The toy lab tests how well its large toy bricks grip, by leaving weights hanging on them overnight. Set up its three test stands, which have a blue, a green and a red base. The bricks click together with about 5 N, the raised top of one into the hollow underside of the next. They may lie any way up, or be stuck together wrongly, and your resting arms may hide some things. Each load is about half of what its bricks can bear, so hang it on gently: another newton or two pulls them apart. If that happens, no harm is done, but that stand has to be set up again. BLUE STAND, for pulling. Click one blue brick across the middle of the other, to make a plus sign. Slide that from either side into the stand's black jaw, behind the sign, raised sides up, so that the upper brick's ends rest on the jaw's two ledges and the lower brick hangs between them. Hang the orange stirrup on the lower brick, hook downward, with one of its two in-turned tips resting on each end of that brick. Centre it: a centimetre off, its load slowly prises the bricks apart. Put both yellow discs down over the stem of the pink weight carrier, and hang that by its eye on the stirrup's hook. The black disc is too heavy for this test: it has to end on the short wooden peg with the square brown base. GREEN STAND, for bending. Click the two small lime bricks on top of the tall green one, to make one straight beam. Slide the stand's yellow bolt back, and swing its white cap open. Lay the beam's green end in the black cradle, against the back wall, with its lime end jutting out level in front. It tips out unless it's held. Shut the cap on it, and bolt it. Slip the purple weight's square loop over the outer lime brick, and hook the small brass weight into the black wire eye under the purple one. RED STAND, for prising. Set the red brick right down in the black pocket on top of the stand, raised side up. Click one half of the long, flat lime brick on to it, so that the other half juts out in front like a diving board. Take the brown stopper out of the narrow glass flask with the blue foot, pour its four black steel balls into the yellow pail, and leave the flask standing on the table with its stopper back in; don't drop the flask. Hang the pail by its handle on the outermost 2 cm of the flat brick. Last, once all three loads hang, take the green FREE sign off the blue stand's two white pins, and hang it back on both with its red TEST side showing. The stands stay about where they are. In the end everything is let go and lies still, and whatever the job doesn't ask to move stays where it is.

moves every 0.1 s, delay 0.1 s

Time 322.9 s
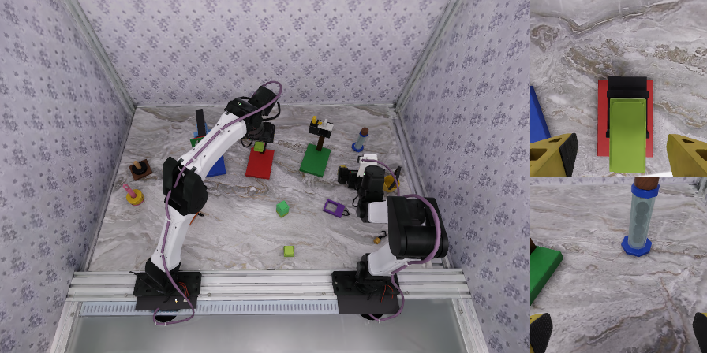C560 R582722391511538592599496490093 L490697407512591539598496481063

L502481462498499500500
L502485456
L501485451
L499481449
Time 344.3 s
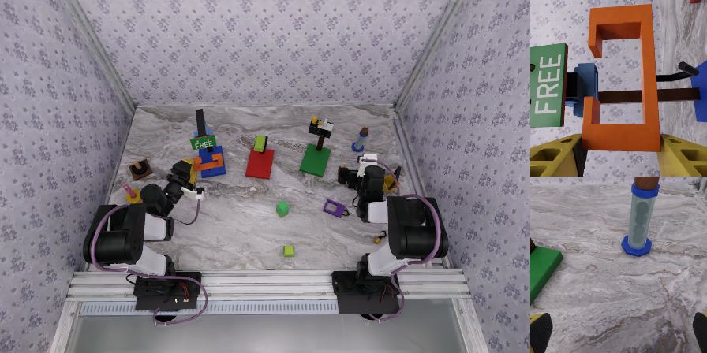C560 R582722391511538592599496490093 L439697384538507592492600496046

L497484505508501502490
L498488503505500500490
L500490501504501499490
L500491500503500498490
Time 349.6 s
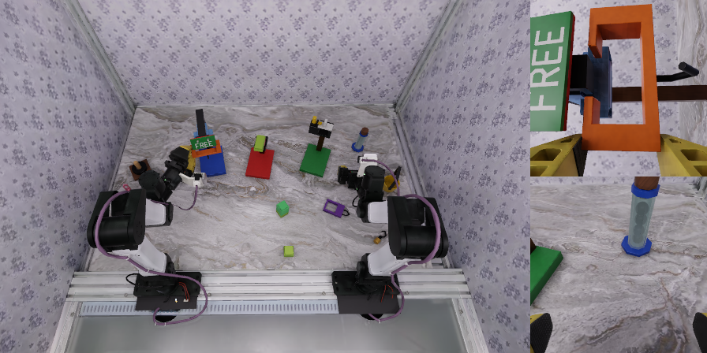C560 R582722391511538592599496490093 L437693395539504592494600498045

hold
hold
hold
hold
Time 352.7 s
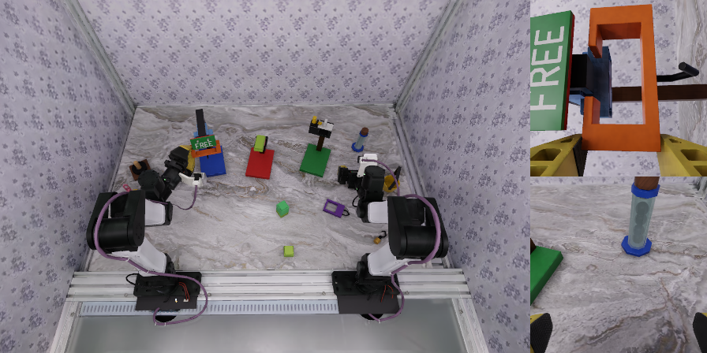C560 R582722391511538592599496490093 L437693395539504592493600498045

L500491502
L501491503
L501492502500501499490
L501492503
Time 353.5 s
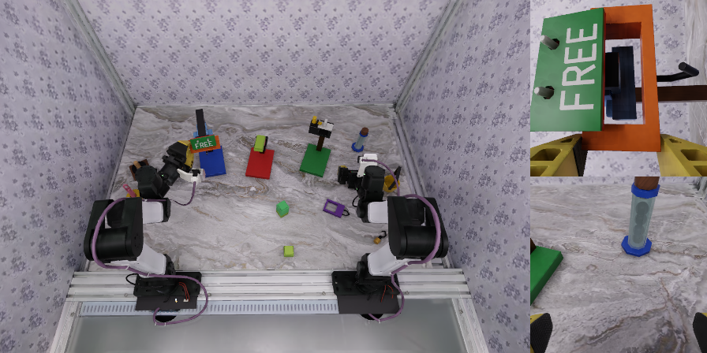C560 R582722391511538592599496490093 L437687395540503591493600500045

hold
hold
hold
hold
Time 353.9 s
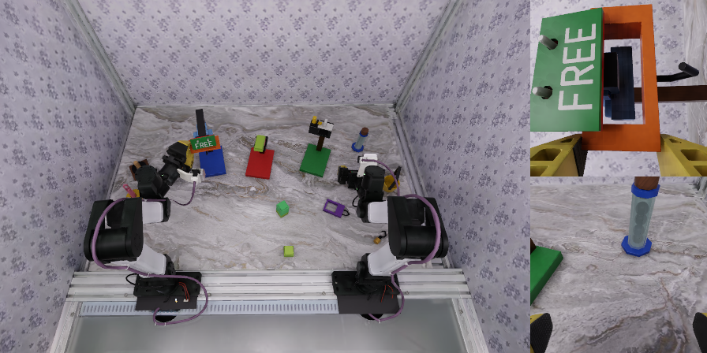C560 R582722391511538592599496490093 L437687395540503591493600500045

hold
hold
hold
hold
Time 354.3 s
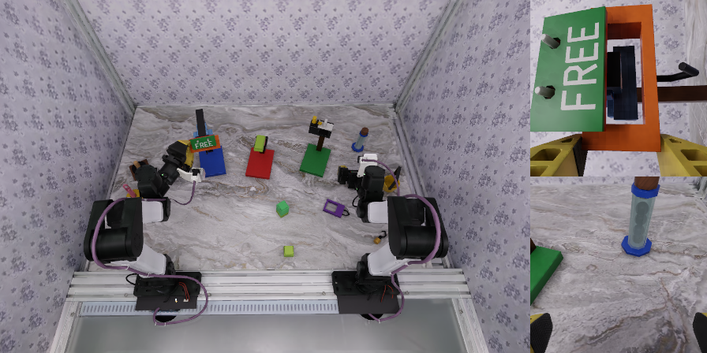C560 R582722391511538592599496490093 L437687396540503591494600500045

L500502501
L500502503498500500490
L499502503
L500502502
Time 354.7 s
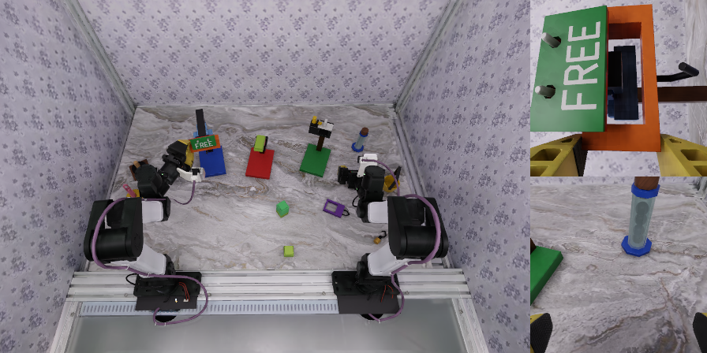C560 R582722391511538592599496490093 L437687396541503591494600499045

L500503500
L500503500
hold
hold
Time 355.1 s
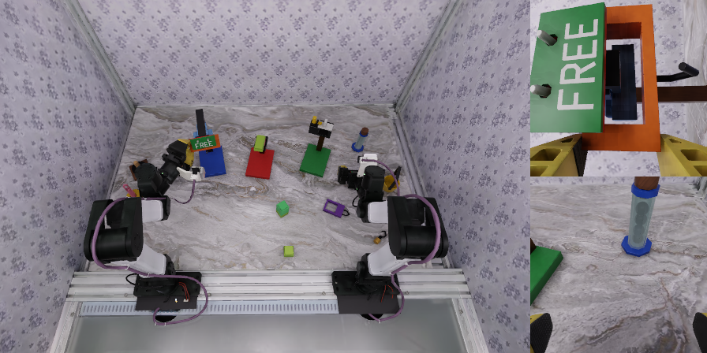C560 R582722391511538592599496490093 L437687396541504591494600498045

L500501501
L499501503499500500490
L499501505498500500490
L498502506497500500490
L499504504
L499505502
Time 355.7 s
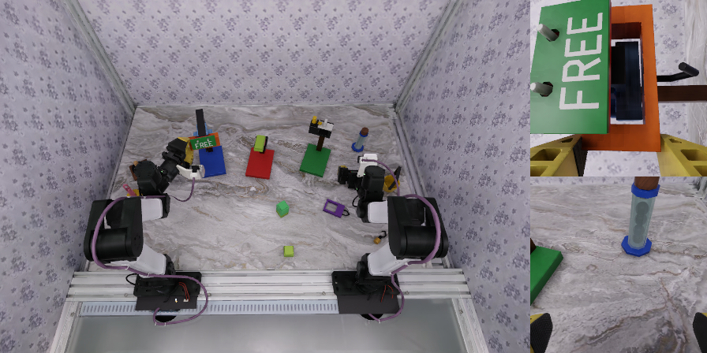C560 R582722391511538592599496490093 L436686398541505591494600497045

L500504501
L500503501
L500502501
hold
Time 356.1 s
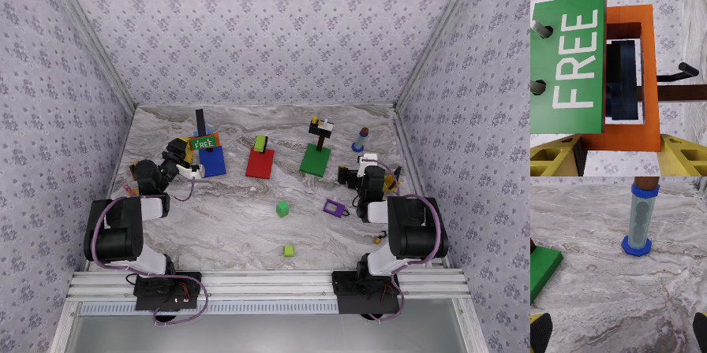C560 R582722391511538592599496490093 L436687398541506591494600496045

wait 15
L500501501
hold
hold
hold
hold
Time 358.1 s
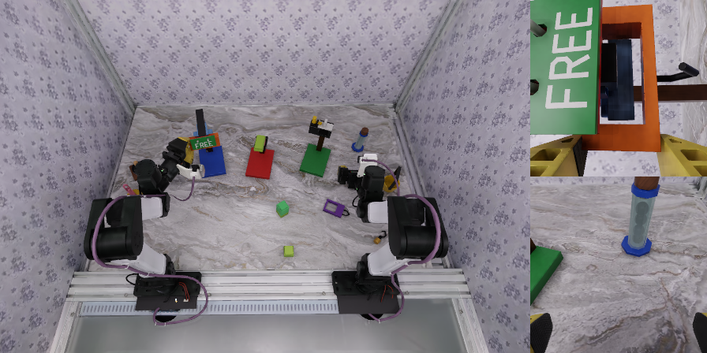C560 R582722391511538592599496490093 L436688399541507591495600495045

L499499503
L499499505
L498500507500501500490
L498500507
L498500507
L499500507500502500490
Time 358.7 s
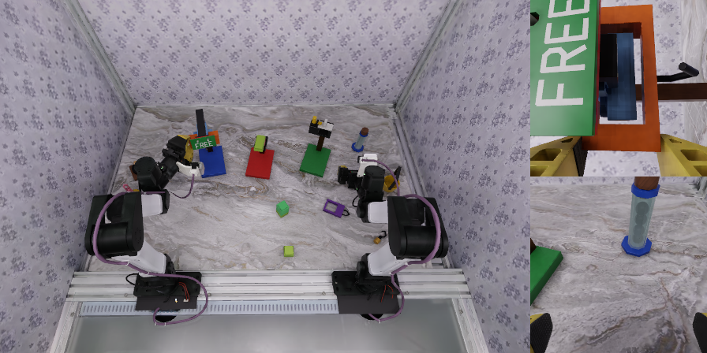C560 R582722391511538592599496490093 L436688401541507591495600495045

L499501507
L498501506
L499501503
hold
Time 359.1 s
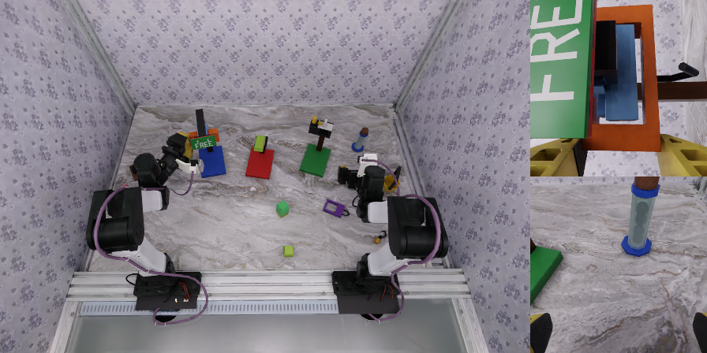C560 R582722391511538592599496490093 L436688404542507590494600495045

hold
hold
L499496500502500500526
L499492500504500500526
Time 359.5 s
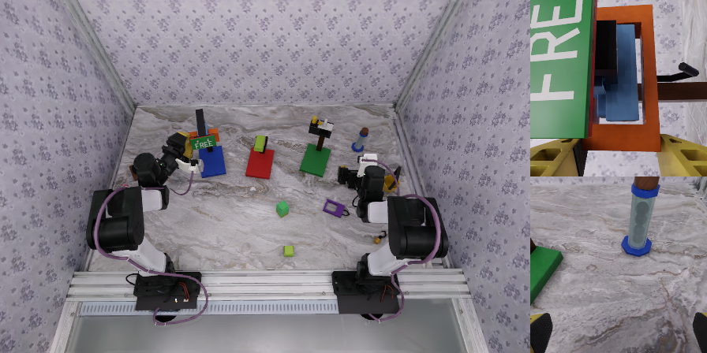C560 R582722391511538592599496490093 L436688404542507590494600495053

L500492500504500500517
L500493500504501500500
L500494500504500500500
L500495500503500500500
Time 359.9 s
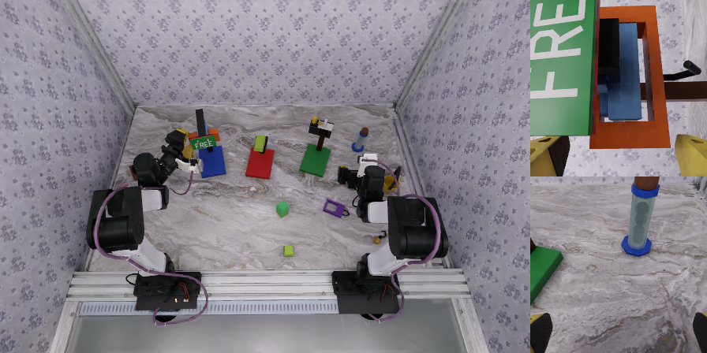C560 R582722391511538592599496490093 L435687404543506590494600496070

L500498500501500500500
L500502500499500500500
L501502500
L500502499
L501502495
L501502491
L495503478
L488503465
L484502457
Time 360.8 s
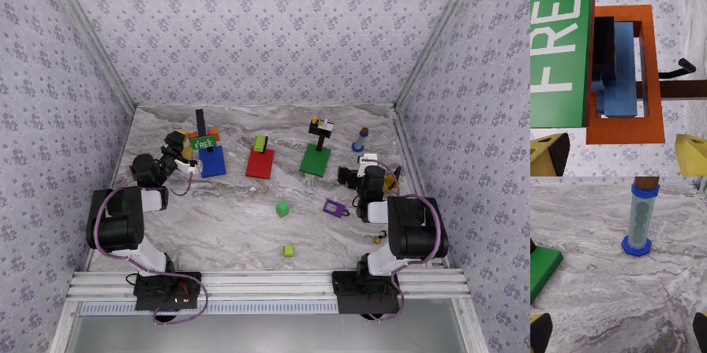C560 R582722391511538592599496490093 L434688402542507590494600495070

L486498458500501500500
L492497463499502500484
L496498465498503499484
L499497466497503499491
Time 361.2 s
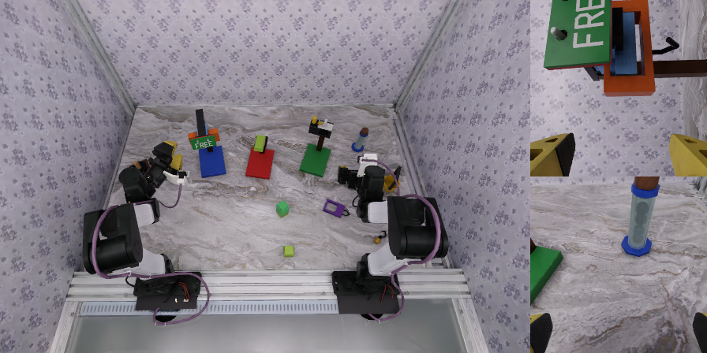C560 R582722391511538592599496490093 L427685390541505591494600498055

L499498465496503499500
L501499462495503499500
L501502459494502498500
L504508458493503497500
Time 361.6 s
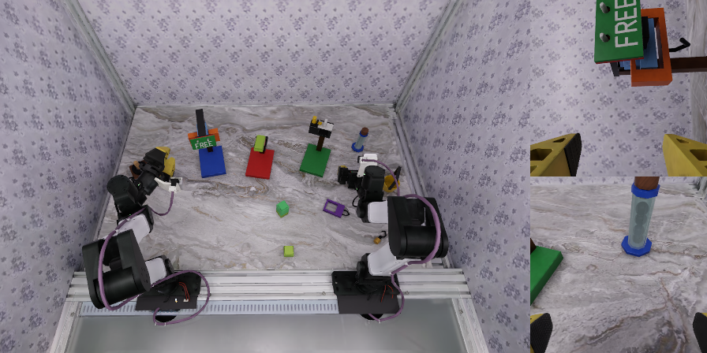C560 R582722391511538592599496490093 L424678380541502591493600501054

L506513459492503496500
L510519463489504494500
L513522467488504492500
L520525472485506489500
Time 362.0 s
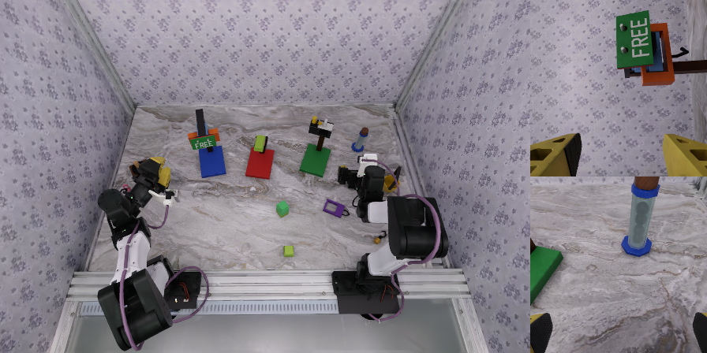C560 R582722391511538592599496490093 L425675369542502591492600501054

L524529475483508487500
L522531482480505484500
L519533486478503482500
L522527490477503480500
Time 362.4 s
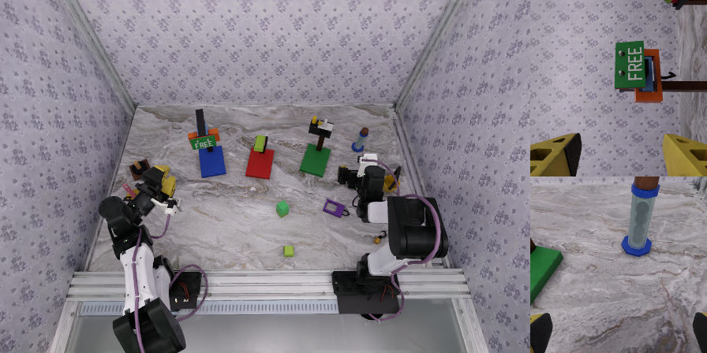C560 R582722391511538592599496490093 L430677364547506588498600494054

L523520492476504480500
L521520495477503482500
L516518498479501485500
L512516499481499487500
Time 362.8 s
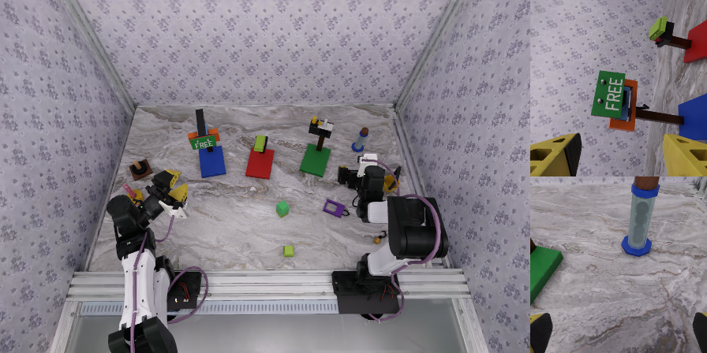C560 R582722391511538592599496490093 L438682361555514582512596476054

L511516499482499488500
L516516498480500488500
L521516496477501487500
L525516495474502486500
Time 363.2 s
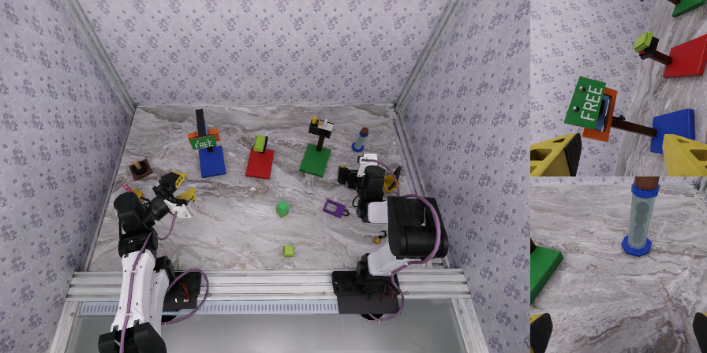C560 R582722391511538592599496490093 L443686361560520578521590461054

L525517495472501486500
L525518496471500487500
L525517496470500488500
L527516496470499489500
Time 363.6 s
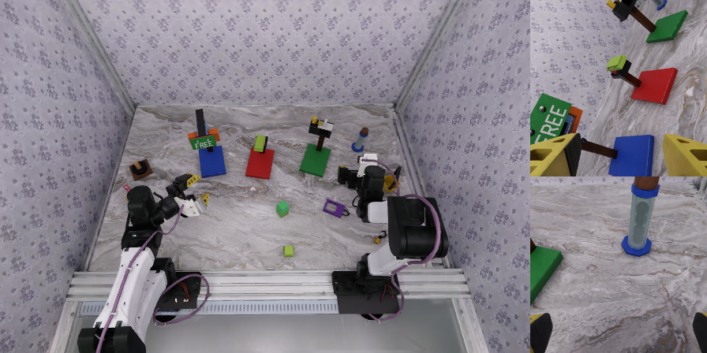C560 R582722391511538592599496490093 L454691359569531565528572436054

L528514496471498491500
L531514496471498492500
L532513497471497493500
L535508501474496494500
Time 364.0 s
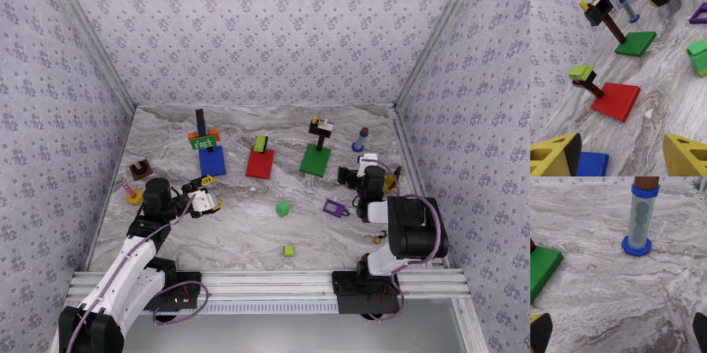C560 R582722391511538592599496490093 L466695358575542551529549418054

L538504502477495494500
L529500504483495495500
L528502502485494496500
L531501501485494496500
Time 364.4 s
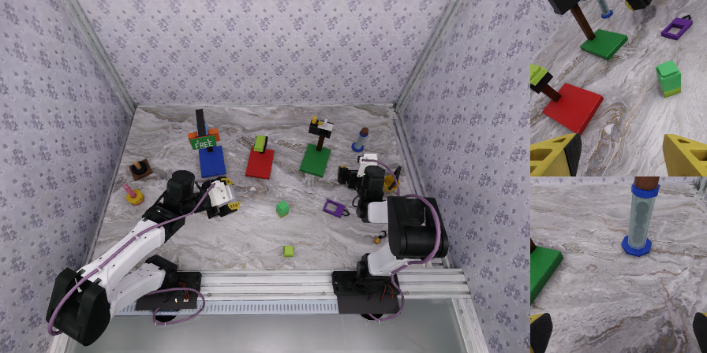C560 R582722391511538592599496490093 L477700357576552539529527408054

L533501499487495497500
L534504498488495497500
L534505497488494497500
L526502499492495497500
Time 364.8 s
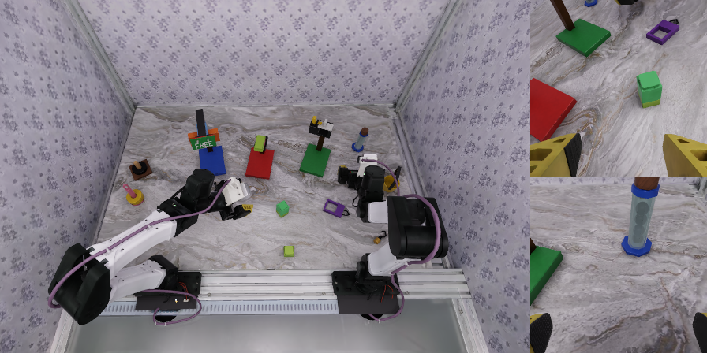C560 R582722391511538592599496490093 L488705353575559529529510405054

L524503498494495497500
L524504498495496497500
L520514494495497498500
L512518495496497499500
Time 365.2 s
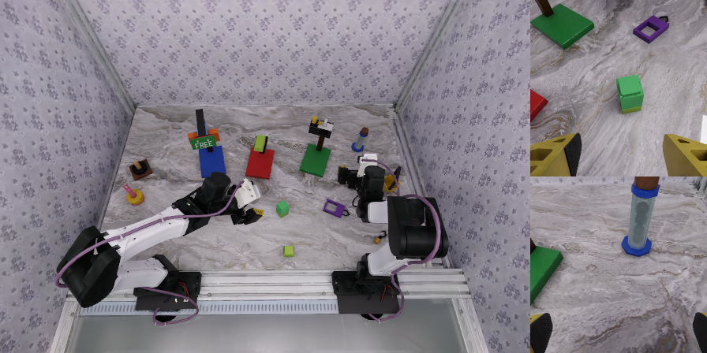C560 R582722391511538592599496490093 L494710351574562525530502405054

L504517497498497499500
L503520497
L503523496
L504520497
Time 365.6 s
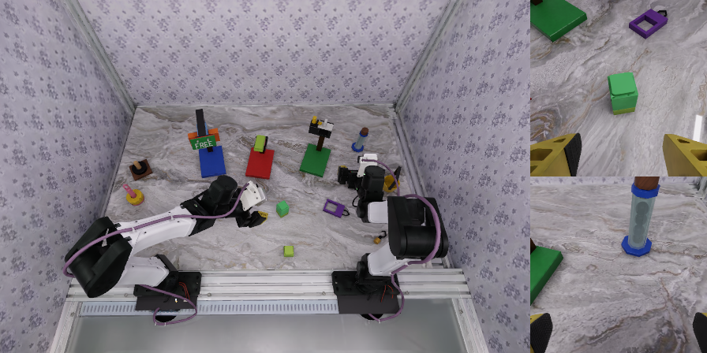C560 R582722391511538592599496490093 L496715350574563523531498405054

L505513500
L506507503502499497500
L507505503502499497500
L507504503
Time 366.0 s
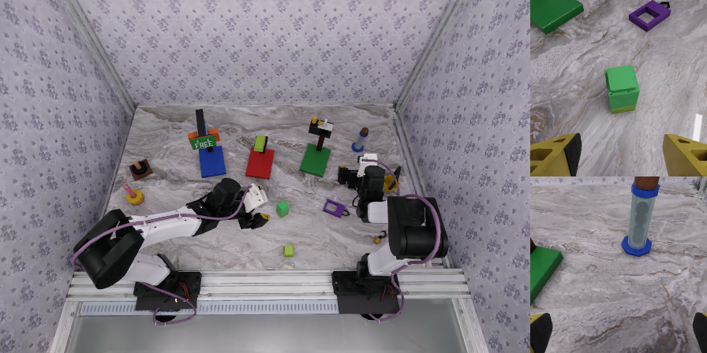C560 R582722391511538592599496490093 L498719351574563523531498405054

L507502504501498498500
L507500504
L507498503
L506494503502499497500
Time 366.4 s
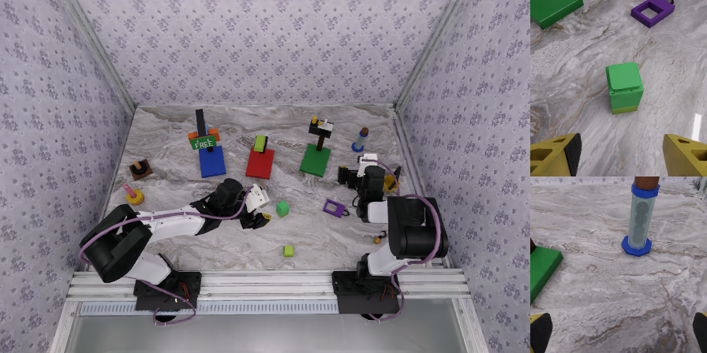C560 R582722391511538592599496490093 L499722352573564522532496405054

L506492503503499497500
L506492502503499497500
L506492502503499497500
L506493502503499498500
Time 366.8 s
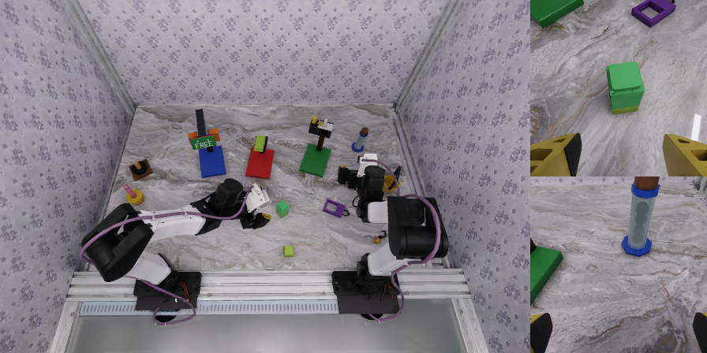C560 R582722391511538592599496490093 L499722352573564522532496405054

L506493502503499498500
L505493502503500498500
L505493502503500498500
L505494501503500498500
L505494501503500498500
L505494501503499498500
L505494501503499498500
L505494501503500498500
L505494501502500498500
L505494501502500498500
L505494501503500498500
L504495501502500498500
L504495501502499498500
L504495501502500498500
L504495501502500498500
L504495501502500498500
L504495501502500498500
L504495500502500498500
L504495501
L504496500
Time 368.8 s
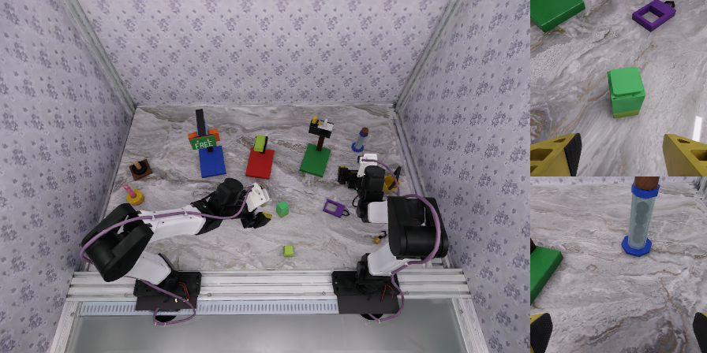C560 R582722391511538592599496490093 L499721352574563523532497405054

L503497500
L503497500
L503497500
L503497500
L503497500
L503498500
L503498500
L502498500
L502498500
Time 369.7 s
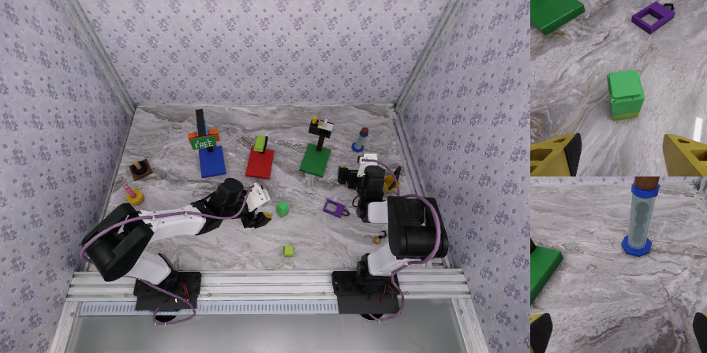C560 R582722391511538592599496490093 L500721352574563523532497405054

L502498500
L501498500
L501498500
L501498500
L509503501501494500500
L516507502502488500500
L518509503502486499500
L515506508503484498500
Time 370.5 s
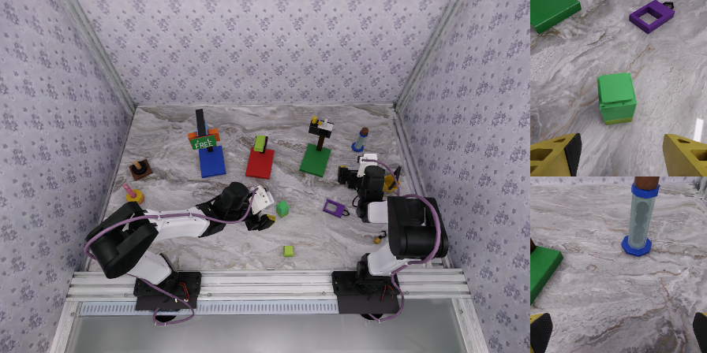C560 R582722391511538592599496490093 L504724350573564525535497407054

L511501513504485496500
L510500514504487496500
L511501515503491497500
L511501514503493497500
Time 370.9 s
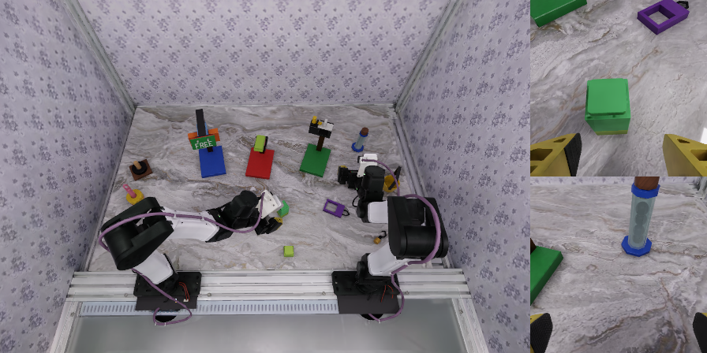C560 R582722391511538592599496490093 L507727351570563533544497410054

L511500513503495497500
L507499508502497498500
L506499507502498498500
L507499506502498498500
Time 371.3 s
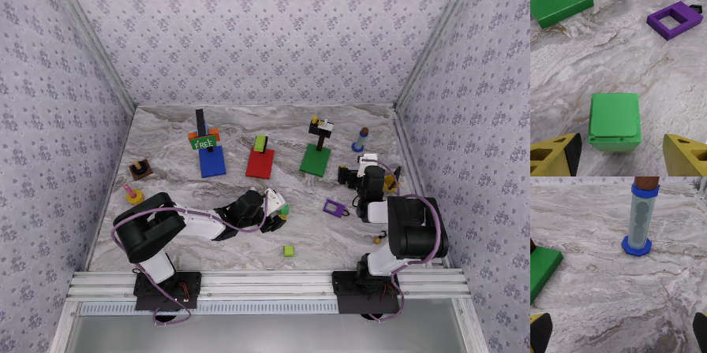C560 R582722391511538592599496490093 L510728354570562535547498412054

L507501506
L507502506
L507502506
L506500505
